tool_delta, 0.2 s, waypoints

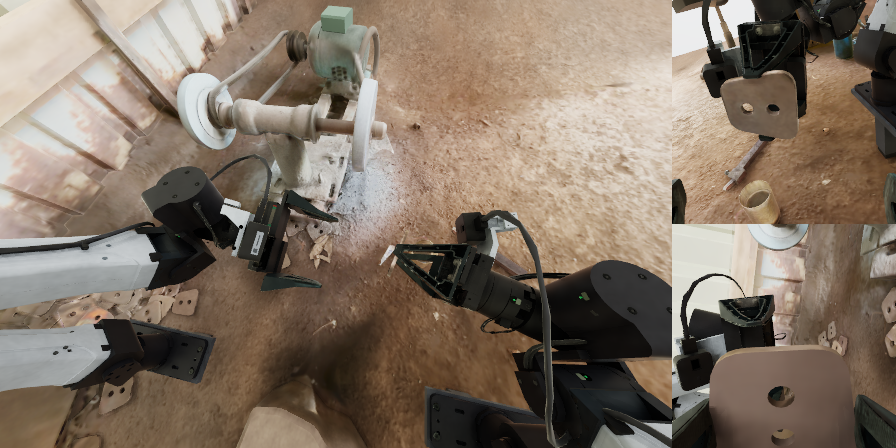R 74 300 79, -87 9 48, 16 98 11, 69. L -48 294 91, 97 7 -25, -26 23 -94, 98. Camera 601, -8 91 41, 100 9 0

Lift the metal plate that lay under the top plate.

R512531471491511499481 L473502479506489502499
